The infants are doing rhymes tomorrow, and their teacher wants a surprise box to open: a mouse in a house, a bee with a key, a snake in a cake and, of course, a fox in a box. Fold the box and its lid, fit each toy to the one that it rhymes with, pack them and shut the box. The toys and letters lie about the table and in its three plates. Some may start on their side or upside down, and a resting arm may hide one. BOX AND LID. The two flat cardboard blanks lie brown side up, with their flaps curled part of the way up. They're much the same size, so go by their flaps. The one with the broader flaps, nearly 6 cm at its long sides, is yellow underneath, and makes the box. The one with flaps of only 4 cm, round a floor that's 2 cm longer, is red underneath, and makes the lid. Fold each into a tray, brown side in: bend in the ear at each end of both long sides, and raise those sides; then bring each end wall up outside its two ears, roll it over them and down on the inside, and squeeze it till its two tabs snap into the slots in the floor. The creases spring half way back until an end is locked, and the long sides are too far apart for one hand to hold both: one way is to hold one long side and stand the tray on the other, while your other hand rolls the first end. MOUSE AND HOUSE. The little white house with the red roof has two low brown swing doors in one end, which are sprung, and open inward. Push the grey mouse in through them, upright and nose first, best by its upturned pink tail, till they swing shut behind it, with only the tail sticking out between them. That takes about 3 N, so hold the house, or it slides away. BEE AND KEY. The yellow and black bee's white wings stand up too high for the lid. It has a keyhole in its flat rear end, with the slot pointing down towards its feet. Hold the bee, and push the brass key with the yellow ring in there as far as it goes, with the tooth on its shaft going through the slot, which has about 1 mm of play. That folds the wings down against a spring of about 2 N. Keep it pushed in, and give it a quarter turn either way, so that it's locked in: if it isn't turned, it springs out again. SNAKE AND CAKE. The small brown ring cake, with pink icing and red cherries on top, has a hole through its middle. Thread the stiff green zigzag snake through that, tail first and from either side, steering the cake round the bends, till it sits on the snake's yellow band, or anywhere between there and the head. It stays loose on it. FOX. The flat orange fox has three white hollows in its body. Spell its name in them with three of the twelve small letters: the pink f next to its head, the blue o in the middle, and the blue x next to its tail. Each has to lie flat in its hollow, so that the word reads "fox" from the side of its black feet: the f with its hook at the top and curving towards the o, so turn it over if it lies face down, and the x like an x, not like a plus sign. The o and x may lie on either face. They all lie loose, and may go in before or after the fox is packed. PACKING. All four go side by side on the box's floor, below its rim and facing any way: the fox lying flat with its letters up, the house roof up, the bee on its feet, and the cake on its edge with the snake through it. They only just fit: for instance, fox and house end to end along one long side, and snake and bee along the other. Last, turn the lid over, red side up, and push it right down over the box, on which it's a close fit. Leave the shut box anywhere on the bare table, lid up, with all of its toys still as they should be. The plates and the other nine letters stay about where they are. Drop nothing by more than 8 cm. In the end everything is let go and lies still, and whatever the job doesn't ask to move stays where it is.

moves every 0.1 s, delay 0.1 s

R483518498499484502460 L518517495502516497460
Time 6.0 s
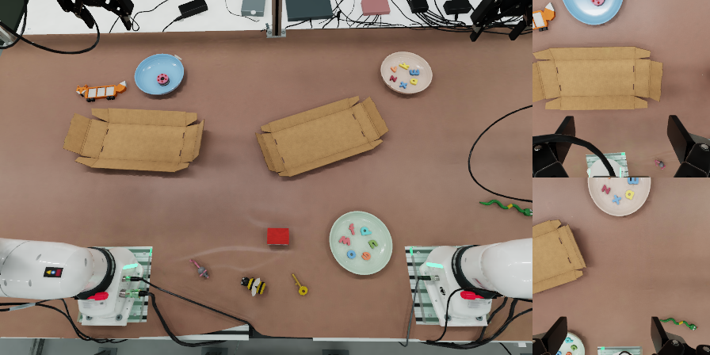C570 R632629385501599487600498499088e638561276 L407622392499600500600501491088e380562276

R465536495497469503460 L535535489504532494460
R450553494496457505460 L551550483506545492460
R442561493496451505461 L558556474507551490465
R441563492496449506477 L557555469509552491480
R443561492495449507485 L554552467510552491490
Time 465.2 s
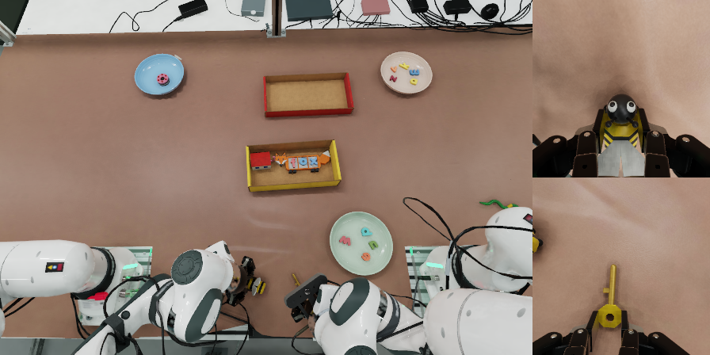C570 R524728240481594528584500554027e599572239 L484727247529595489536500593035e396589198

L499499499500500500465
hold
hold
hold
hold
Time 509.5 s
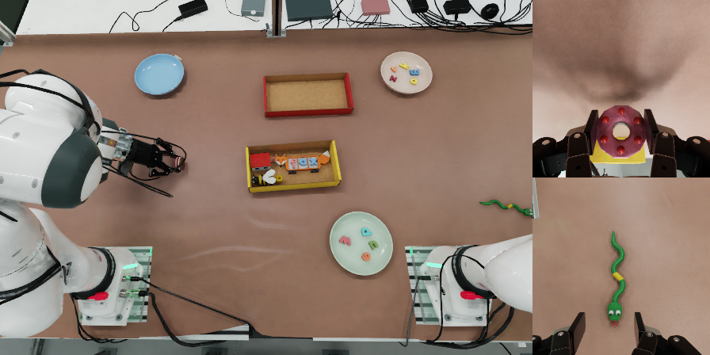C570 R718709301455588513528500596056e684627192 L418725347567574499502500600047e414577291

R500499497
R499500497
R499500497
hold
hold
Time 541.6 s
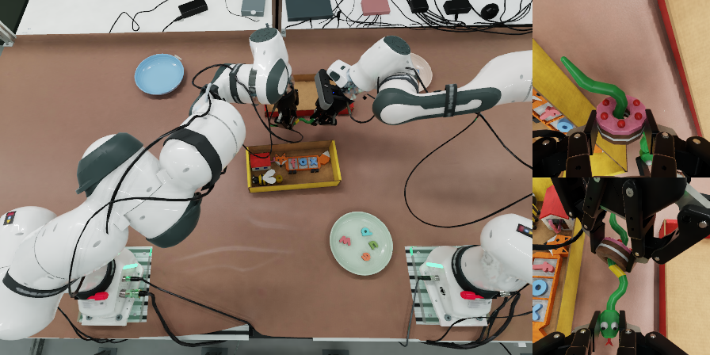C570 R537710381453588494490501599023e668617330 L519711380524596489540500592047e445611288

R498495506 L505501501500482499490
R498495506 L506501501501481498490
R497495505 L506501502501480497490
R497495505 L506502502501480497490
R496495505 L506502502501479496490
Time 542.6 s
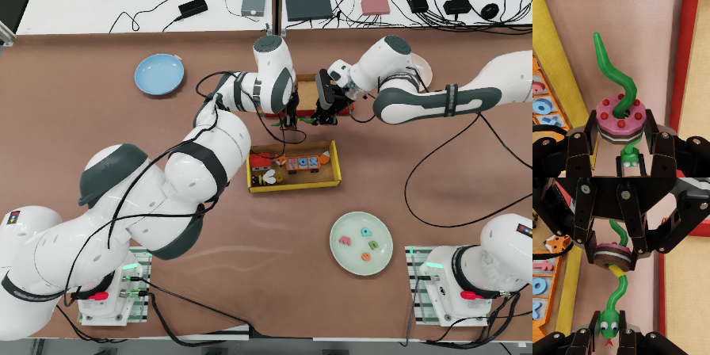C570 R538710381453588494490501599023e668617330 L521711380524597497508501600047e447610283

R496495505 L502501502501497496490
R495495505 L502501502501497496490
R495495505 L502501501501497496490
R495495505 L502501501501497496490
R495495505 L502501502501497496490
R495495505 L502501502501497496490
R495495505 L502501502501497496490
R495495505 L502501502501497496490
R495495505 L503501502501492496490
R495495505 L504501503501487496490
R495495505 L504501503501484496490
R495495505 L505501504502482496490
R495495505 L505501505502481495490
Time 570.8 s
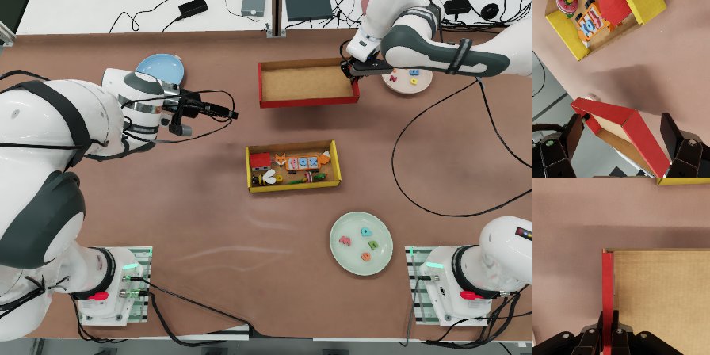C570 R572698410501600500400501497010e663615331 L470688372582556509447571545078e414572276

R486477418500498503490 L485476441472489456500
R484476420500498503490 L484477440471491458500
R482475422500498503490 L484479441469492459500
R482475424500499503490 L489487461478494472500
R482475425501499503490 L494498481487495485500
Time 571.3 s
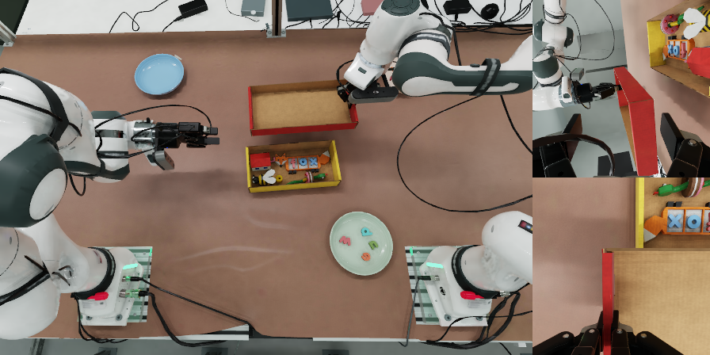C570 R565690381499600499400499495010e672609325 L462679349600508504492599509078e407571285

R484476425501499503490 L510504496493496495500
R486476424501499504490 L524501502496497497500
R492482447500499503490 L532500502497498498500
R497489471500500503490 L536501502
R500494491500501503490 L528503502
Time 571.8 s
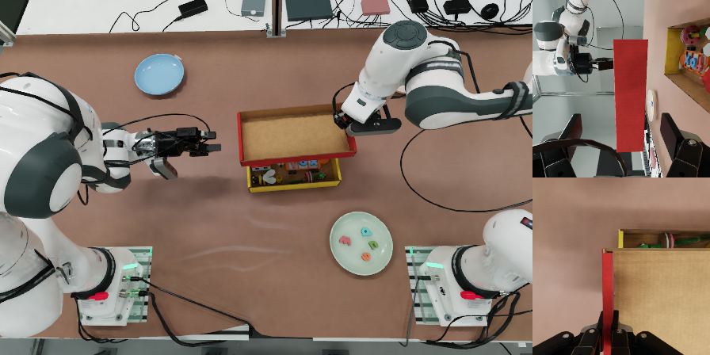C570 R559683356499600500400498493010e675604321 L464679347600500506500600502078e410574288

R499495499499501504490 L519503501
R497494500499501504490 L511504501498497500500
R496494499499501504490e504497495 L506504502498497500500
R496495499500500503490 L506504502498497500500
R498496499 L506504501498497500500
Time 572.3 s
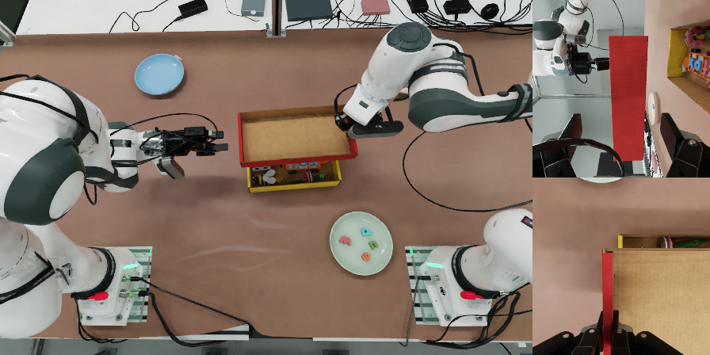C570 R559682353497600499400497494010e677603319 L469678347600499505501600501078e411574287

R500498499 L505504500
L503503499
hold
hold
hold
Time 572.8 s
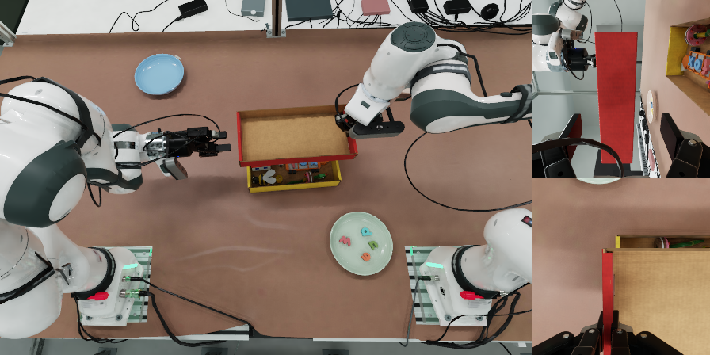C570 R559681353496600500400496494010e677602318 L471680347600500507500600500078e412574287

hold
hold
hold
hold
hold
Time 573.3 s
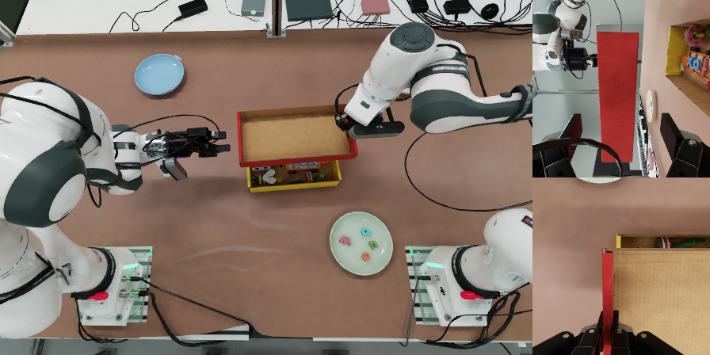C570 R559681353496600500400496493010e677602318 L470680347600500507500600500078e412574287

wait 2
L507497502
L512496502
L516496502
L515497502
L515497502
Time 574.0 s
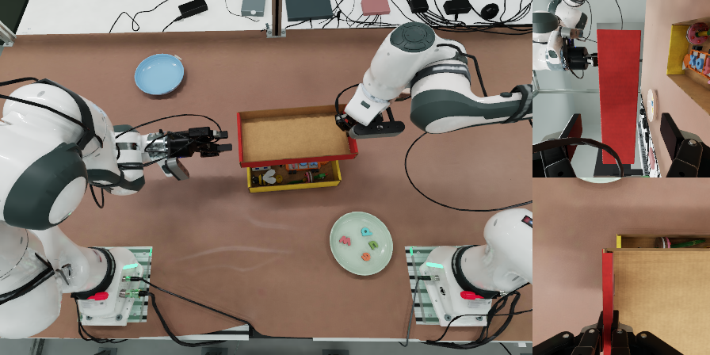C570 R559681353496600500400496493010e677602318 L472680347600499508501600500078e412574286

L513497503
L513497503
L512497503
L512497503
L513497503
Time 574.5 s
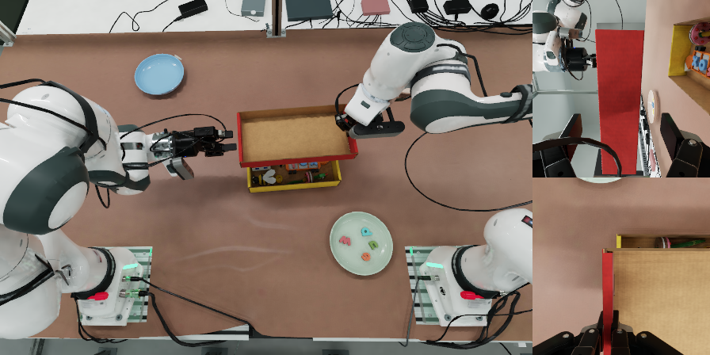C570 R559681353496600500400496493010e677602318 L475679347600499508501600500078e413574286

L511497502
L509498502
L507498502
L505498502
L505498502
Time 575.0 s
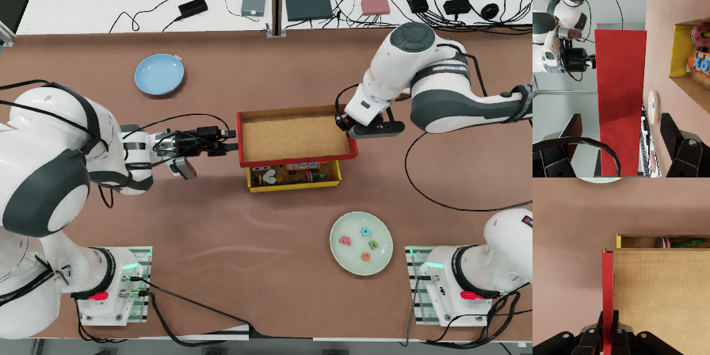C570 R559681353496600500400496493010e677602318 L478679348600499508501600500078e413574285

L505498502
L505498502
L503498501
L502498500
hold
hold
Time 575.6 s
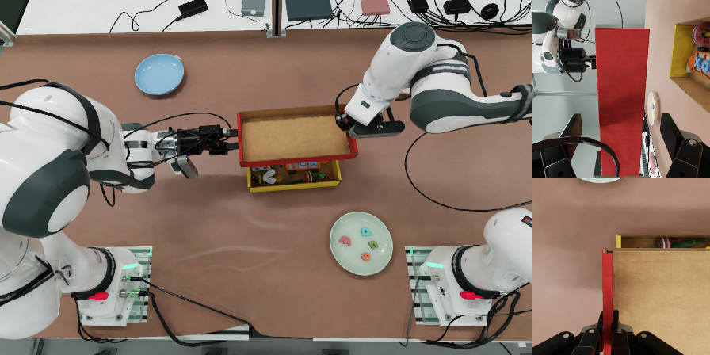C570 R559681353496600500400496493010e677602318 L479679348600500507500600500078e413574285

hold
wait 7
L499500499500500500460
L499500499500500500460
L499500499500500500460
L499500499500500500460
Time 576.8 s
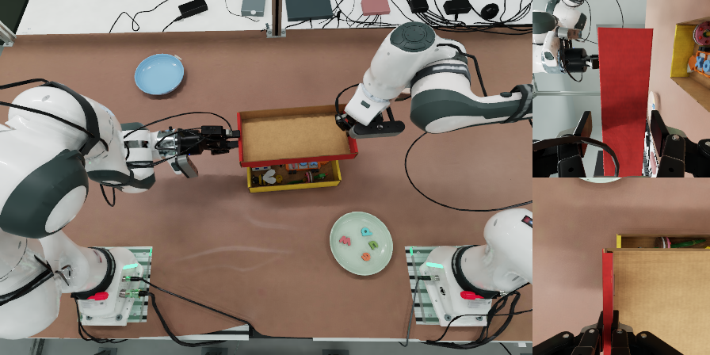C570 R559681353496600500400496493010e677602318 L479679348600500507500600500053e413574285

L499500499500500500460
L499500499500500500460
L499500499500500500460
L499500499500500500460
hold
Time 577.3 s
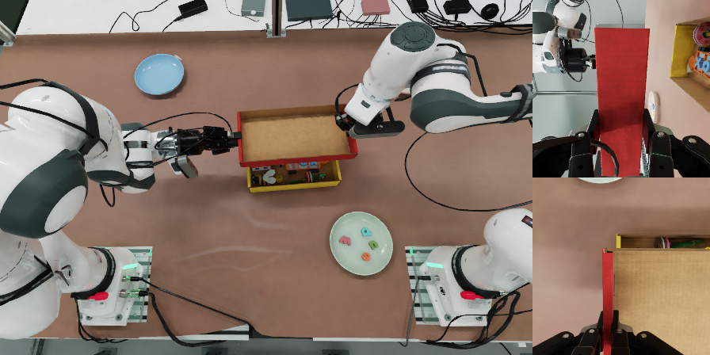C570 R559681353496600500400496493010e677602318 L479679348600500507500600500042e413574285

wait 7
R500500500500500500524
R500500500500500500524
R500500500500500500524
R500500500500500500512
hold
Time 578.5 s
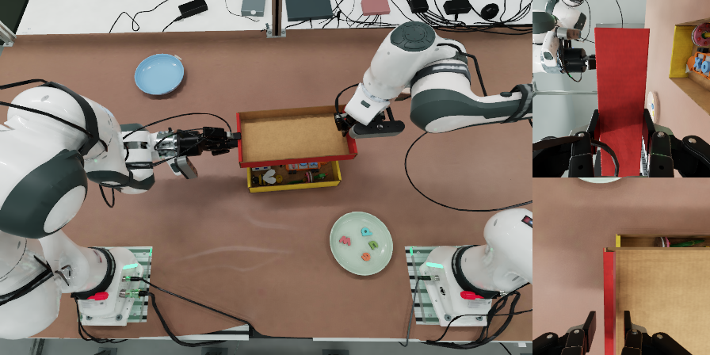C570 R559681353496600500400496493033e677602318 L479679348600500508500600499042e413574285

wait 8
R500484500
R500469500
R506458500
R513453500
R532466501
R550480502
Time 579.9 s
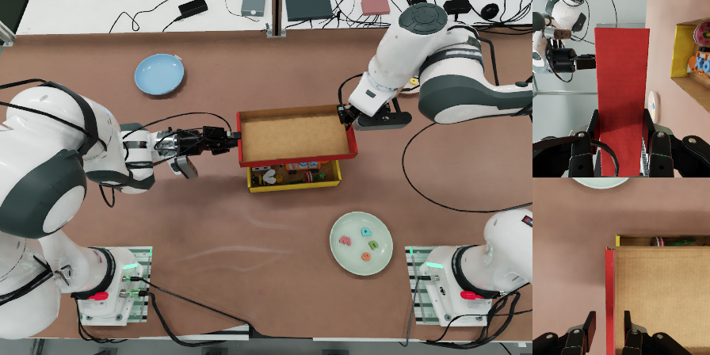C570 R560671354496600500400496493033e679601317 L479678348600500508501600500042e413574285

R545502506493511509500 L500501500517500502490
R532517507487523518500 L500501500533500503490
R517526505481531525500e553544477 L500501500545500504490
R507531502477536528500 L500502500550500504490
R504530497474537528500 L499503499552500504490
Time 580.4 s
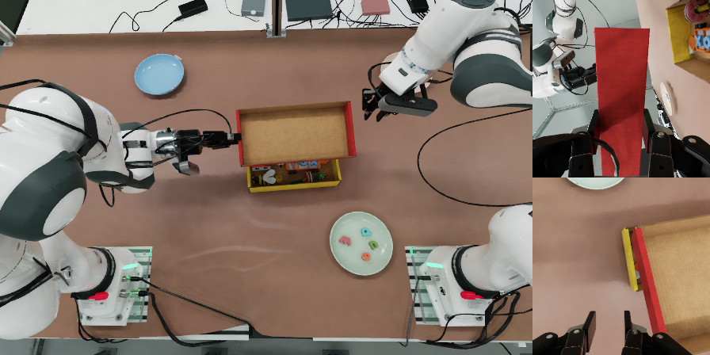C570 R574672360483598492402484515033e692607309 L479678348600500507497595533042e413574284

R504528495473537527500 L499504499552500503490
R506524490470536525500 L498506499552500504490
R508521487467535524500 L498509500553500504490
R509519485464533523500 L498510501553500504490
R509518485462532521500e527537464 L498510501553499504490
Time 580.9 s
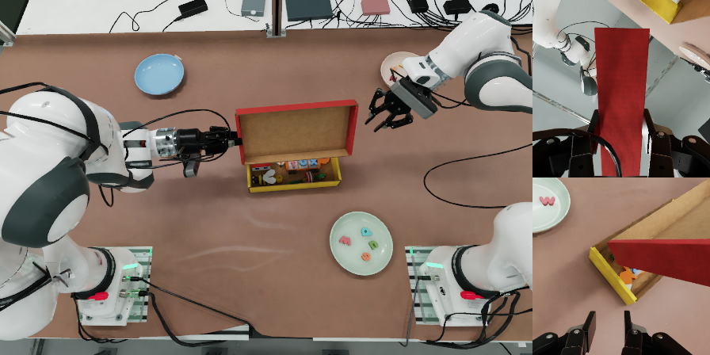C570 R578686360448581473427474563033e706627302 L479676348600500506495551586042e415574282

R509517486460530520500e522529466 L498511502553499504490
R510518488459529518500 L498511502554499504490
R509510493472521511500 L498510502554499504490
R506501499484515506500e507495484 L497510502554499504490
R502492503493510503500e503483492 L497510502554499504490
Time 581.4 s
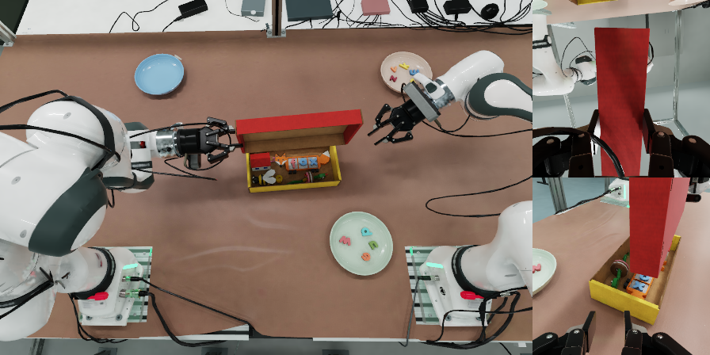C570 R581696354424551461453497588033e712640293 L480676348600499506494483598042e420576279

R501491505497507500500 L497511502554499504490
R504495503499505498500 L497511502554499505490e529520490
R506498503500504497500 L497511501554499505490e528521489
R507500501500503496500e499466497 L496510502554499505490
R508501500501502496500e499467498 L496508502554499504490
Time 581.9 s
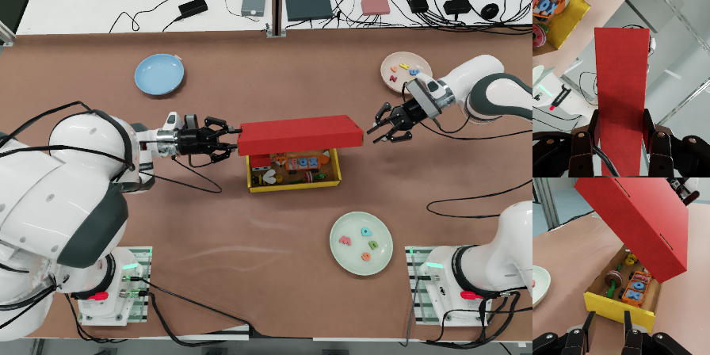C570 R579693356419545463458500591033e712639292 L480676348600500506496423563042e426580276

R508503499501501496500 L496509502538499503490
R508504499502500497500 L496510501522499502490
R505502500 L496510501510499502490
L495509502505499501490
R498497501 L495507502503499501490
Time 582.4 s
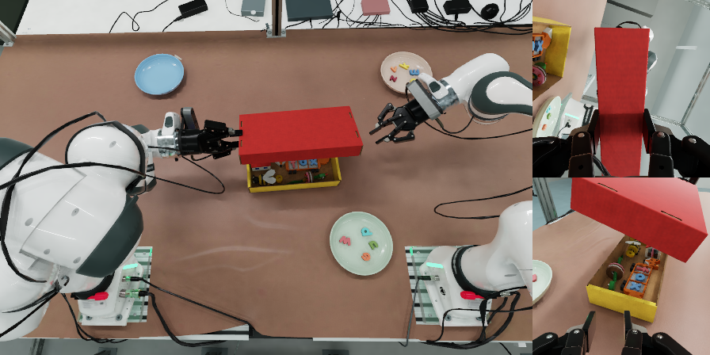C570 R582695355421550464459501591033e712630292 L480677348600500506498405530042e430583274

R497497501 L495507502
R496497501 L495508501
R496497501 L497507499
R496497501 L498505499
R497497501 L500502499
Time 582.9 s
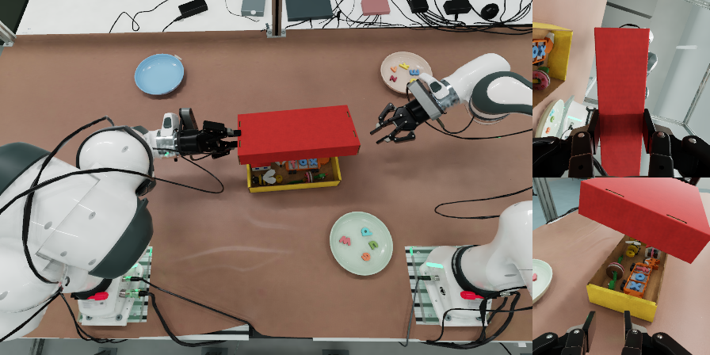C570 R582694355421550464459501591033e712630292 L479678348600500506498404527042e433586273

R497498501
R498499501 L500498500
L500497501
R501501502 L500497501
R502502502 L500497500
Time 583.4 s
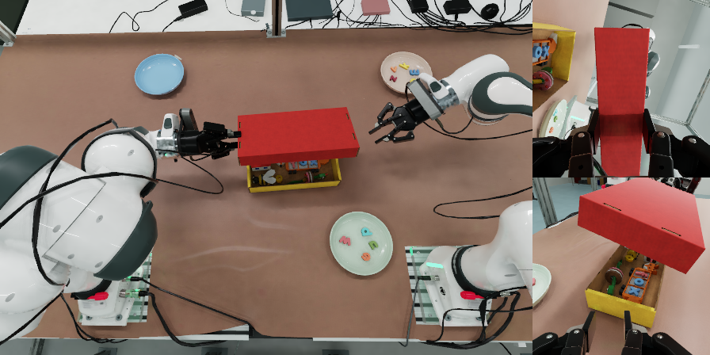C570 R581693355420548464459500591033e712632292 L479679348600501506499404527042e434587273

R502502501 L500498500
R502502501 L500498500
R502502501 L500498500
R501502501 L500498500
R501502500 L500498500
R501502500 L500498500
R501502499 L500498500
R501502500 L500498500515499500490
R501502499 L500498500531500502490
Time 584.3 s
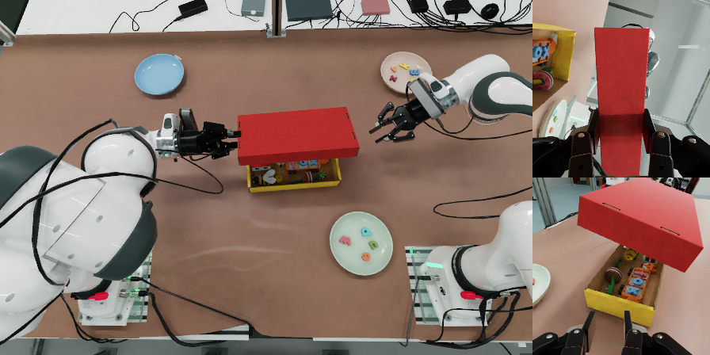C570 R581693356420548465460500591033e712632291 L479679348600501506499403526042e434587272

R501502500 L504510492529501505490
R501502499 L507524484520502509490
L509538478510502512490e511508481
Re498491503 L510546477507502514490e512509479
Re498491503 L507537484505501511490
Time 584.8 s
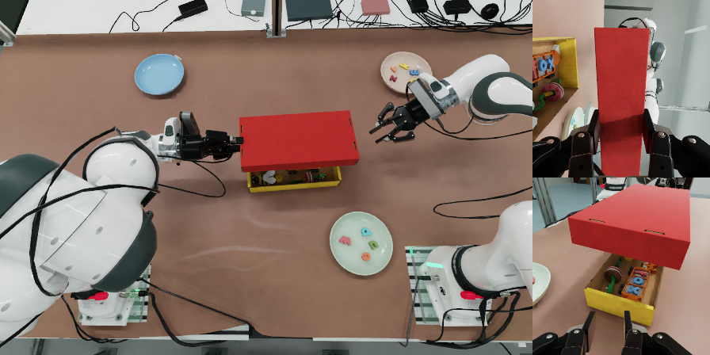C570 R581694356420548465459500591033e712632291 L480681345600503506503400505042e435587269

L504525492505501508490
L501516498505500505490
L499512502505500504490
L499511502505500503490
L499511502504500503490
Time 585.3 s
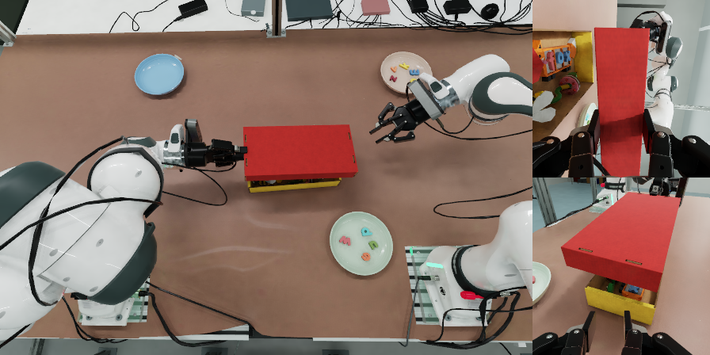C570 R581694356420549464459500591033e712632291 L482687341599510505510401504042e436587266

L500510501503501503490
L500509500502501503490
R498499501 L501506500
R498499502 L502504500
R498499502 L502501501
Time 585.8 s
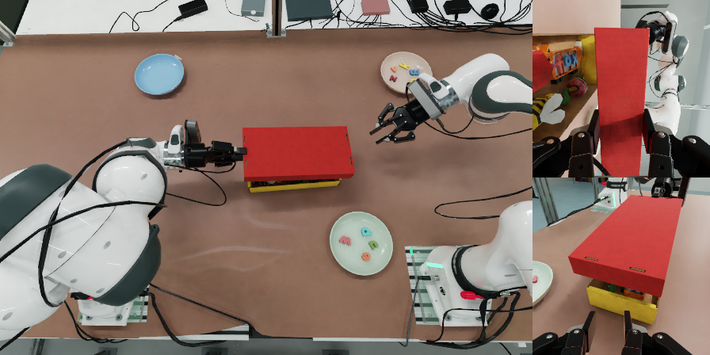C570 R581694355421549464459501591033e712629292 L481690341599512506512401501042e437588266

R499499502 L502499501
L502498502
L501498501
hold
hold
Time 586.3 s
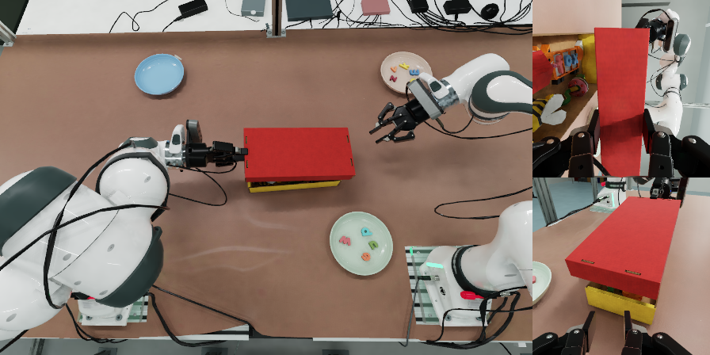C570 R581694356421549464459500591033e712629292 L482690341599513505513401500042e438589265

hold
L499509500505500501490
L499519498510501502490
L499526498511501503490
L499531498509501502490
L498529500506501501490
L498525502504501500490
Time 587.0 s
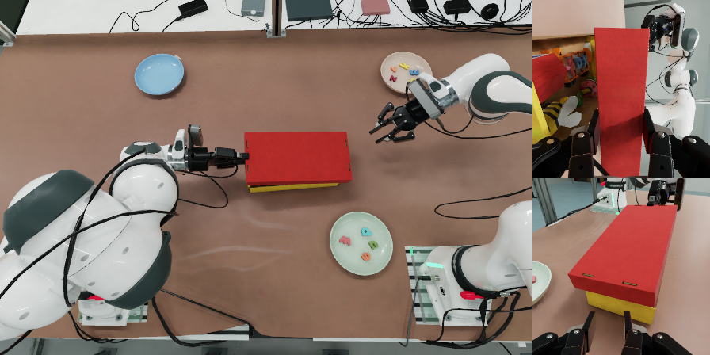C570 R581694356421549464459500591033e712629292 L482695340599515506515402492042e440592265

L498515503
L499507503
L500500503501499498490
L500499502501496498490
L499501501498496498490e492490509
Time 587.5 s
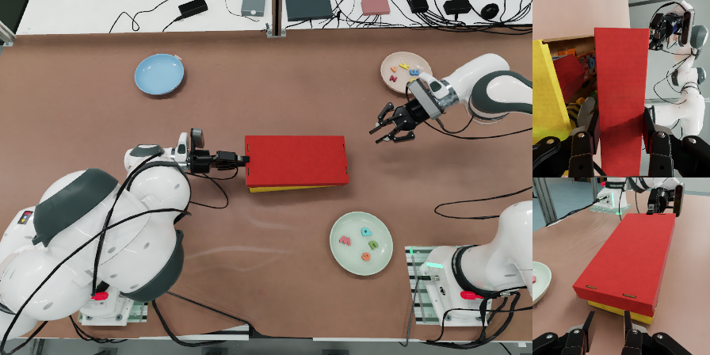C570 R581694356421549464459500591033e712629292 L482702340598516506517402490042e444598267

L499503500496496498490e492490512
L498502501494497497490
L499499503492496497490
L501497504491497496490
L502496504490497496490
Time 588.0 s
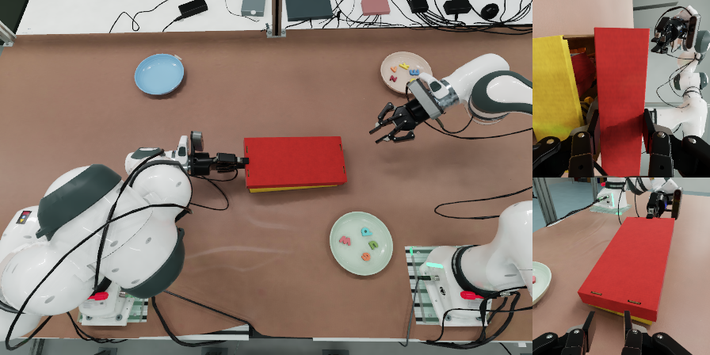C570 R581694356420549464459500591033e712629292 L481706340598517508518402494042e444598269

L500496503492498496490
L496496502494499496490
L493496501496500496490
L491496500497501496490
L492496499497502496490
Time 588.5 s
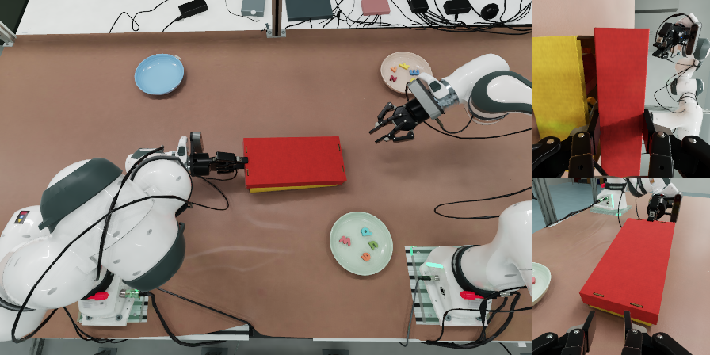C570 R581694356420548464459500591033e712630292 L480707341598516509517401499042e444599272

L493500498498502497490e496501518
L494504497498502497490e498504518
L495505496498503497490
L496503496499503498490
L497502496500503498490
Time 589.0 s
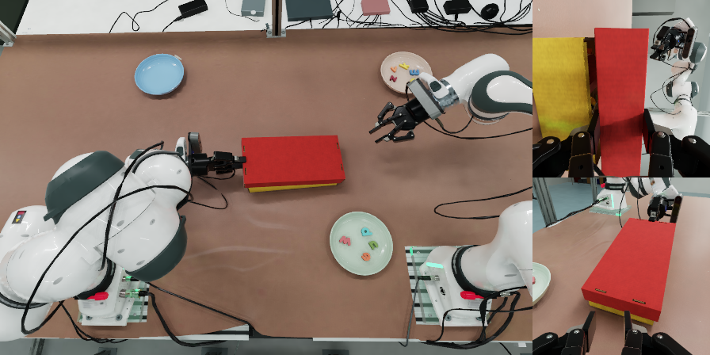C570 R581694356420548464459500591033e712630292 L479708342599514510514401502042e444600275

L497500496500503499490
L498499495501503499490
L498499495501503499490
L498499495501503499490
L498499495
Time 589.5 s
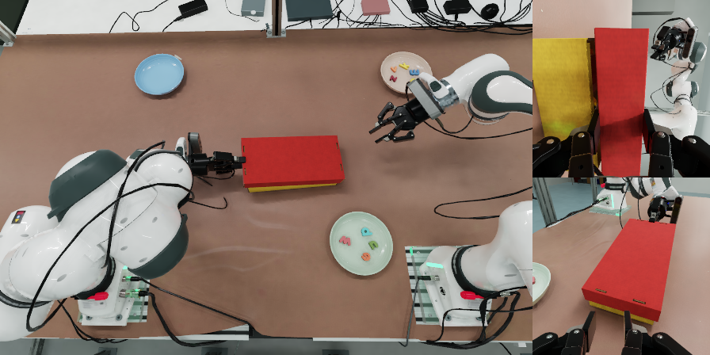C570 R581694356420548464459500591033e712630292 L479708342599514509514401502042e444601276

L498499497
L499499498
hold
L501499499
L502499499
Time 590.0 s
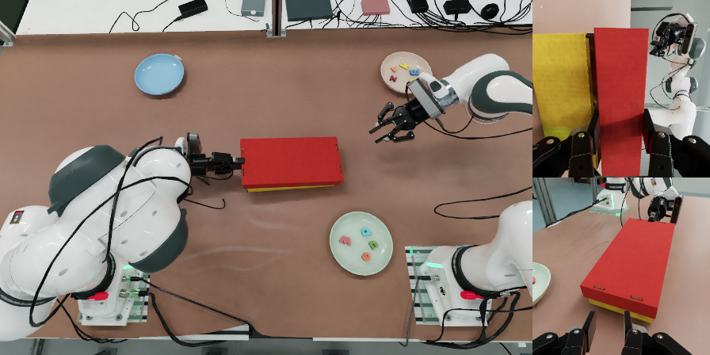C570 R581694356420548464459500591033e712630292 L478708341599513507513401501042e444601278

hold
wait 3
L501499500500500500514
L501499500500500500507
L500499500500500500507
hold
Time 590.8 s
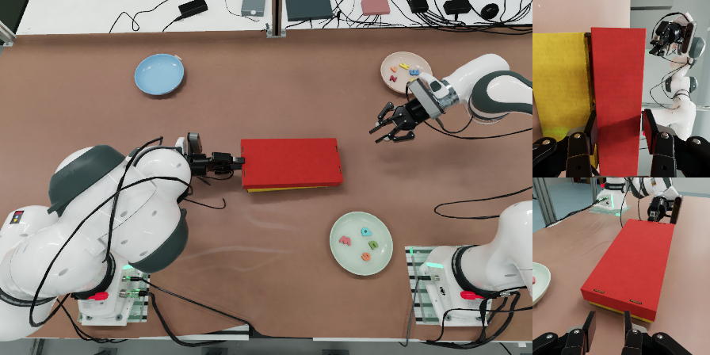C570 R581694356420548464459500591033e712630292 L478708341599513507513401501048e444601278

hold
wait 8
L496499499
L492499499
L489498499
L486498498
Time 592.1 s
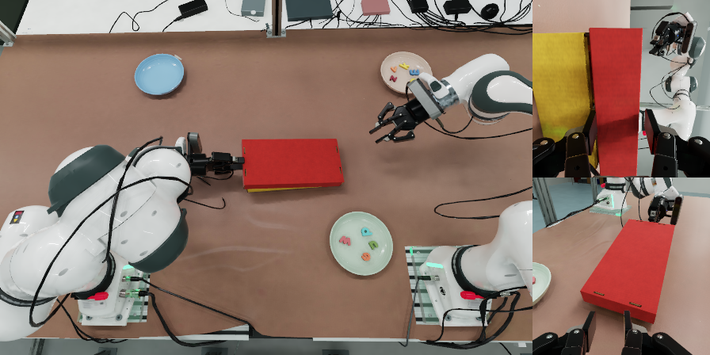C570 R581694356420548464459500591033e712630292 L478708341599513507513401501049e443601278

L476488497
L466479497
L459471497
L457467496
L458465494e482475501
